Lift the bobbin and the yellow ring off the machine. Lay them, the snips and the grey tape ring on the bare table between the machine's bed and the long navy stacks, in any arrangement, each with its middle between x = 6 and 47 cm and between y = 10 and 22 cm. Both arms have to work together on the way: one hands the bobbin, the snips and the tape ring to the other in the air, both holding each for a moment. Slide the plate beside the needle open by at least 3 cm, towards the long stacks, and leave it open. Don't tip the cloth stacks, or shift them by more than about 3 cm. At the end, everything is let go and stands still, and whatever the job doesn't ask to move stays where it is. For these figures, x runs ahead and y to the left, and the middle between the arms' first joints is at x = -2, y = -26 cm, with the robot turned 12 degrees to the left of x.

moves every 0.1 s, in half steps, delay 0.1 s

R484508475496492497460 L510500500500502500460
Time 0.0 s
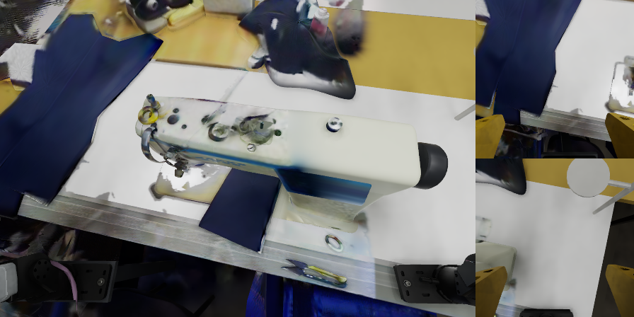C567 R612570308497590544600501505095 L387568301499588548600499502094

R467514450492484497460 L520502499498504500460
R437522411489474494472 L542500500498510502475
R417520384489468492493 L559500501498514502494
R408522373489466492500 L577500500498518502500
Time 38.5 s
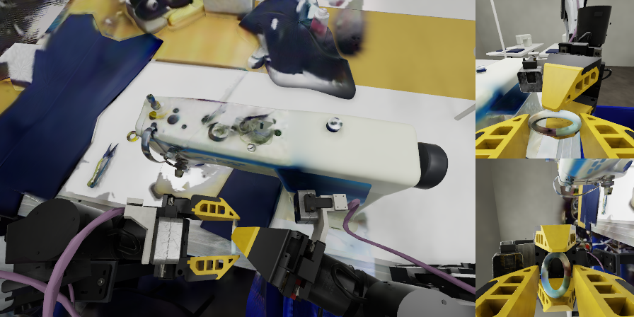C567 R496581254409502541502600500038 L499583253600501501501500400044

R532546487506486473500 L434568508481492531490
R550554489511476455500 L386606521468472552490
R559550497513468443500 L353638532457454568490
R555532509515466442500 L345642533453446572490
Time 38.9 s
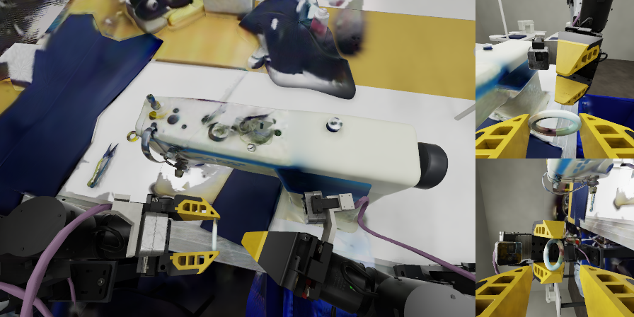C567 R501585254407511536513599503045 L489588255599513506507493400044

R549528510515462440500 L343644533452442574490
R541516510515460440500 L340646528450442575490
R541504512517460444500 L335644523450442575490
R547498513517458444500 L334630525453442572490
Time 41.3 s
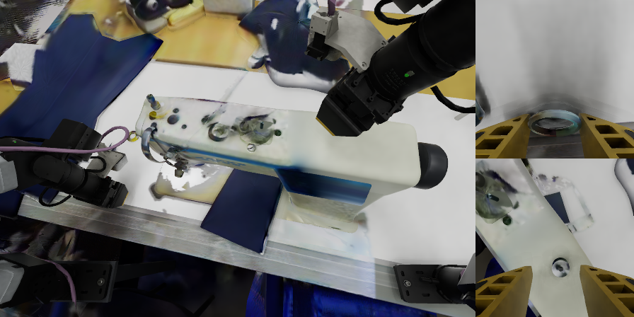C567 R532575298474595520565501576045 L414645281503600502597498475044

R515502496497502493500 L487498490495500505490
R512500498499500494500 L489498490495500505490
R508500499 L491498491
L495498491
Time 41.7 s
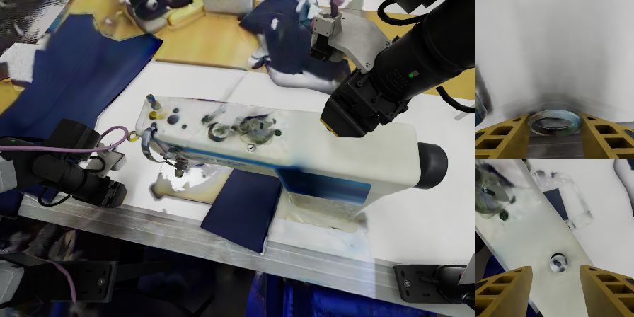C567 R534575298477595520565500576045 L413645281502600501597498476044

L497498495
hold
hold
hold
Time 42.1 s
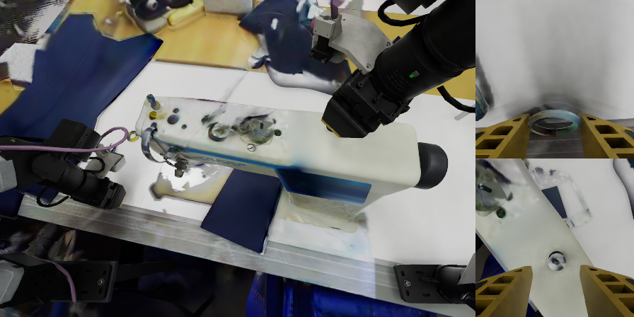C567 R534575298478596519565500576045 L412645280500600500597500475044

hold
R500510498498500498500 L502498500502500498514
R503524496495500495500 L502498500502500498511
R505538497491500491500 L502494500504500499507
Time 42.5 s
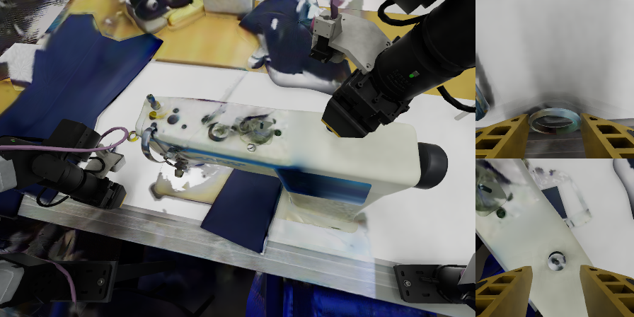C567 R534575298478596519565500576045 L412644280500600500597500475051

R505550497488500488500 L502490500509500497500
R502544498489500490500 L500486500513500496500
R500538498491500491500 L501484496513500496500
R499530496493500493500 L500486490513500496500
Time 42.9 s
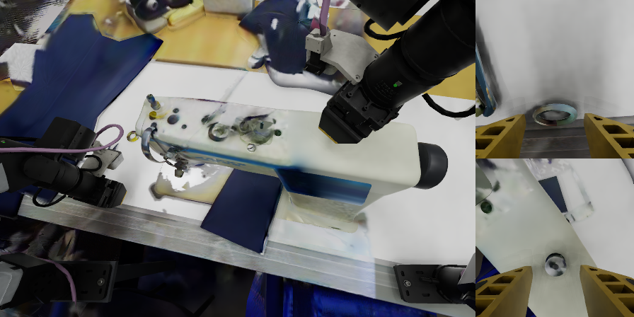C567 R535581297483597515565500576045 L413642281502600506597500475054

R499528496493500495500 L498488488513500496500
R501528496493500493500 L498488488513500496500
R501530496493500493500 L498486488515500496500
R499524496495500495500 L500494490509500497500
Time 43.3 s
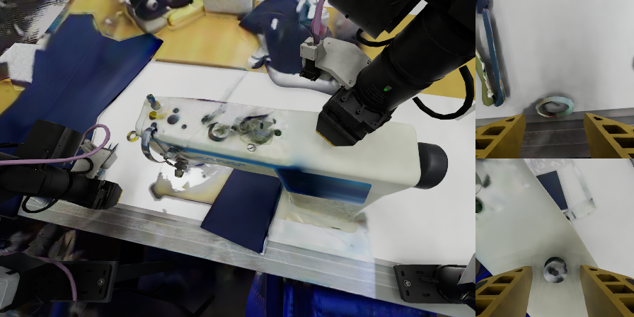C567 R535583297485598513565500576045 L413638282504599515597500475054

R501520496494500497500 L498504488
R499514496 L498512488
R499512496 L498514488
R499512496 L498514488
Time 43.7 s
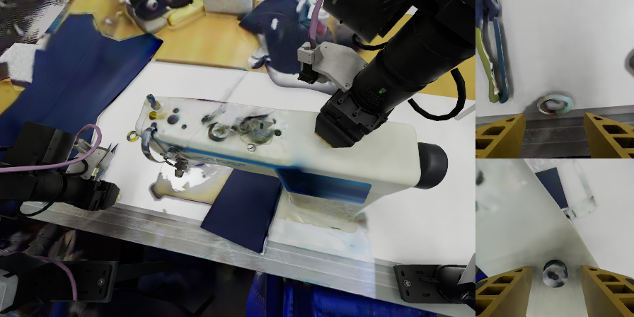C567 R535584297487598512565500576045 L413636282505598519597500475054

R499512496 L498512490
R499512496 L499510492
R499512496 L500504498
R498512498
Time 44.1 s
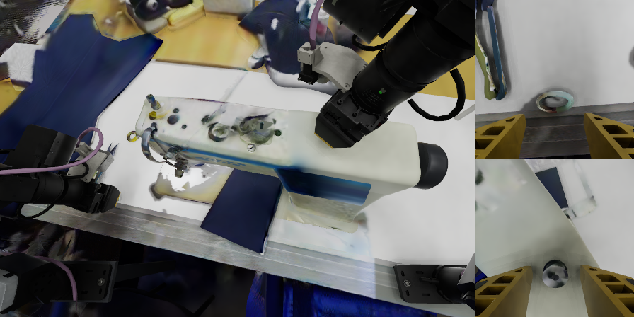C567 R535585297487598512565500576045 L412637280505598518597500475054

R500512498
R500512498
R500512498
R500512498
R500512498
R500512498
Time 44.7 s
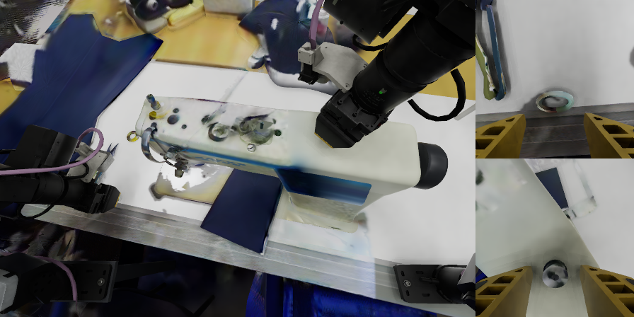C567 R535585297486598512565500576045 L412637280505598518597500475054

R500512498
R500510498
R500510498498500498468 L532486491507510483500
R500508498498500498468 L562472479511520465500
R502506498501500496483 L599438473531532444500
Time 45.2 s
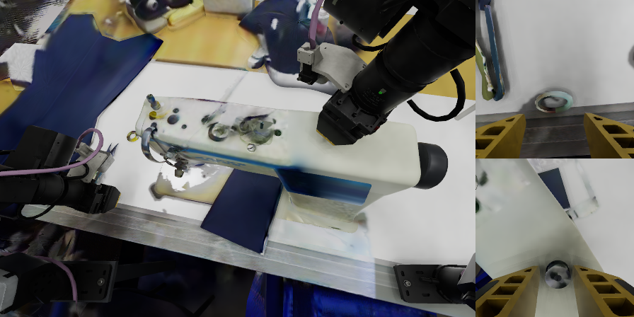C567 R535585297485598511565501576026 L414637279508598519597497474054

R504506499501500496494 L626412471545542430500
R486474514519492511494 L638392473556546426500
R467442531537484524494 L641382477560546424500
R440420519565460536504 L639370479565546421500
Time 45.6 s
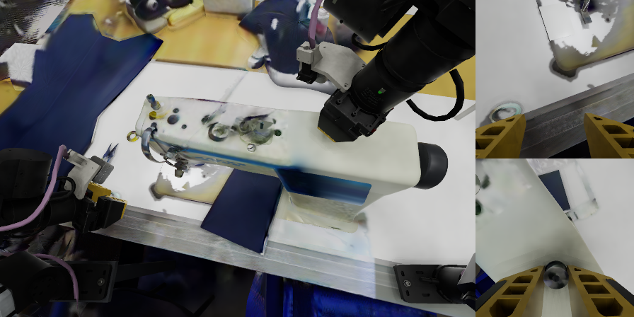C567 R534584298484598513564501577021 L430624275542583537584479450054

R421402502586438548500 L637356481569546420500
R415406463594422547500 L630352473567544419500
R408408452598414547500 L624344469567544419500
R409422446596414545500 L606350466562542423500
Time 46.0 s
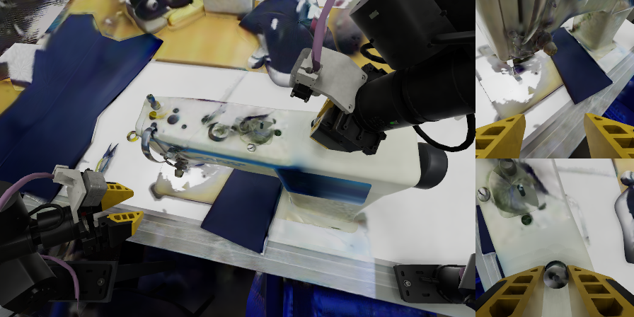C567 R526579293461586533539483591021 L450609269577547542558474423054

R410430440594414545500 L590354465560538426500
R415428434594414545500 L574364465553534431500
R416420426594412549500 L567372462548532437500
R419416419593410551500 L557380460545530442500
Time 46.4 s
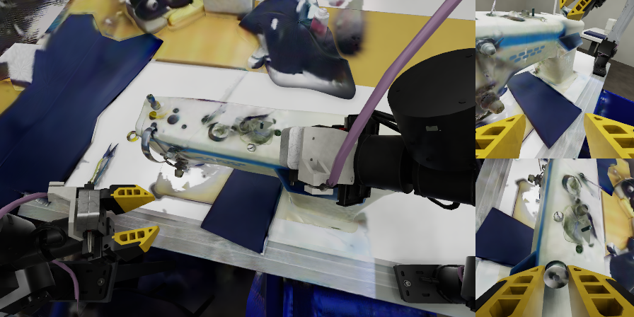C567 R518581283438568538505455589021 L463598264593518533536480409054

R423416409591406552500 L546384463543528444500
R430422402591404552500 L538384463543526442500
R435426397589404554500 L534386461543524442500
R441436396587404552500 L542398462540524448500
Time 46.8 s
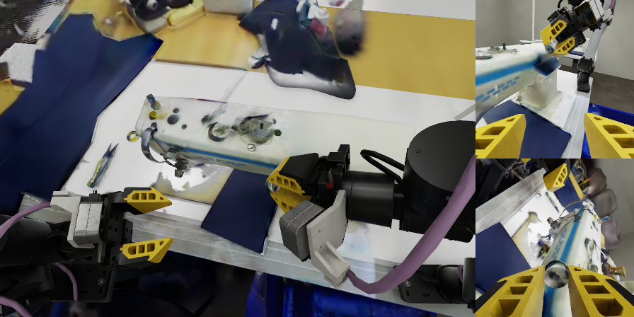C567 R508582270413543522476422558021 L473590259598496519519488402054

R445444396583406549500 L548406465536522453500
R449462409573416541500 L554424476528518464500
R456482418562424534500 L561426483523514469500
R466490442539448524500 L574428491518510474500
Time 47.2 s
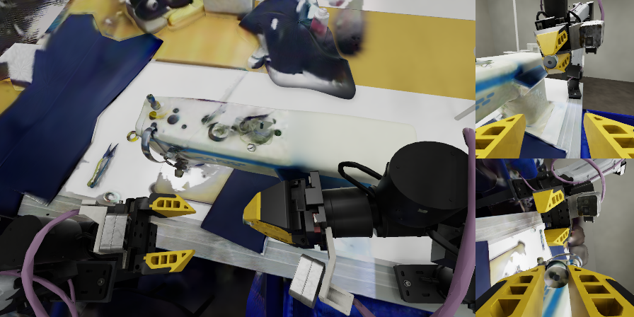C567 R500581259404528497472406521021 L481591256599489509509494401054

R475494464522468514500 L582442494513506482500
R486482476510482512500 L574450493508506485500
R491472480506488511500 L562454493506504487500
R493464483504490513500 L535458495506502487500
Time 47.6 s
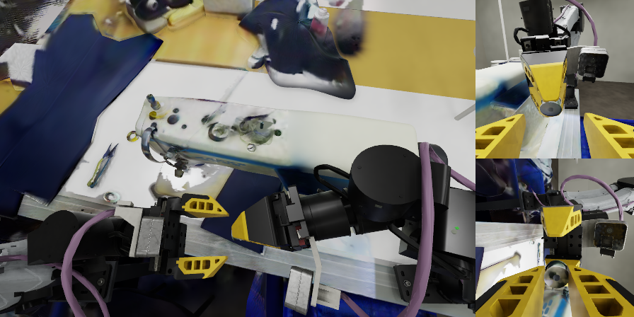C567 R496586254406528482471404503021 L495587254599485502501498400054

R492462485504492513500 L519462497506500487500
R492464485504492513500 L506466499506500489500
R492464487504494513500 L506466499506500489500
R494466489502494512500 L506466499506500489500
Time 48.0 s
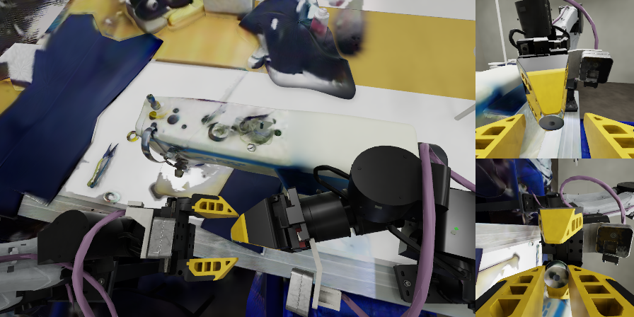C567 R496586253406527481473404502021 L498586254599485501501498400054

R495472495503496509500 L506466499504500488500
R498480498501498506500 L504470499503500490500
R500488500 L502480498503500492500
L500488500
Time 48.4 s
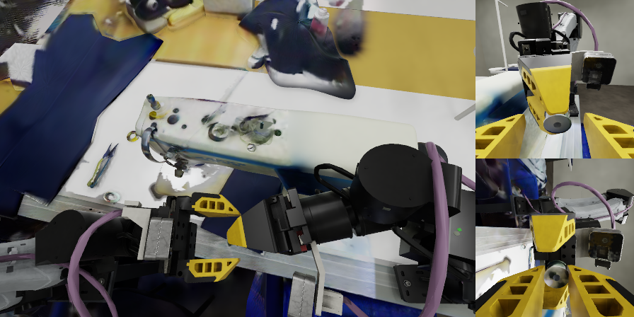C567 R495582252405522479477403500021 L499583254598481501501500400054

L500494500
hold
hold
hold
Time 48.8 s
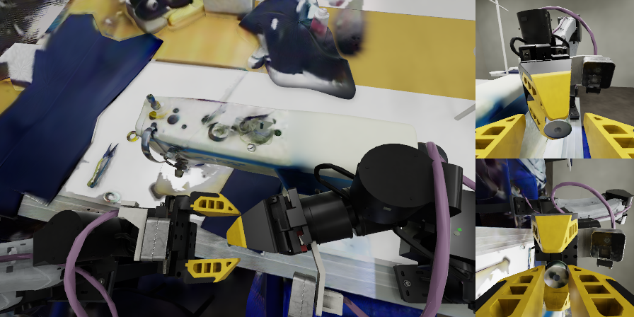C567 R495582252405522478477403500021 L498582254598479501501500400054

hold
L495500495500500500460
L491500493500500502460
L491500493500500502479
L491500495498500502493
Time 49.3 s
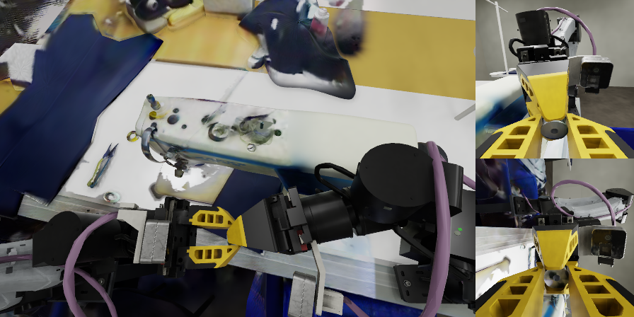C567 R495582253405522479477403500021 L499582254598479501501502400020

L492502497498500502493
L492502497498502502493
L492502497
L492502497
L492502497
